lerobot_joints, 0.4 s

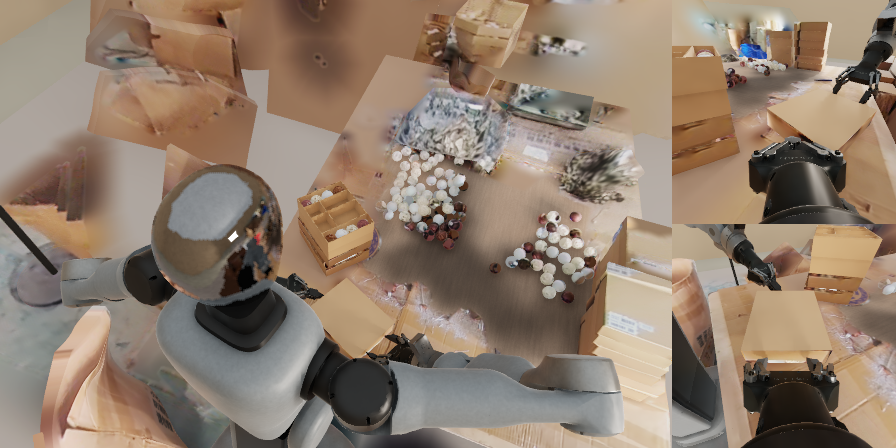R joints -148 -32 50 114 53 15 -2, 289 -124 51, 19 72 -66, 96 -26 -1, 71. L joints 92 -37 -10 -111 -28 4 22, 338 87 52, 47 -76 -45, -84 -54 5, 0. Camera -228 -316 1273, 53 33 -78, 53 -85 0
{"right_j1.pos": -148.5, "right_j2.pos": -32.1, "right_j3.pos": 49.8, "right_j4.pos": 114.2, "right_j5.pos": 53.1, "right_j6.pos": 14.9, "right_j7.pos": -2.3, "right_grip.pos": 70, "left_j1.pos": 91.6, "left_j2.pos": -37.3, "left_j3.pos": -9.7, "left_j4.pos": -110.7, "left_j5.pos": -27.9, "left_j6.pos": 3.6, "left_j7.pos": 22.4, "left_grip.pos": 0}

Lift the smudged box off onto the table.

{"right_j1.pos": -150.7, "right_j2.pos": -33.2, "right_j3.pos": 50.8, "right_j4.pos": 113.1, "right_j5.pos": 52.9, "right_j6.pos": 16.5, "right_j7.pos": -1.4, "right_grip.pos": 69, "left_j1.pos": 91.0, "left_j2.pos": -38.4, "left_j3.pos": -8.6, "left_j4.pos": -109.4, "left_j5.pos": -27.3, "left_j6.pos": 2.4, "left_j7.pos": 23.2, "left_grip.pos": 0}
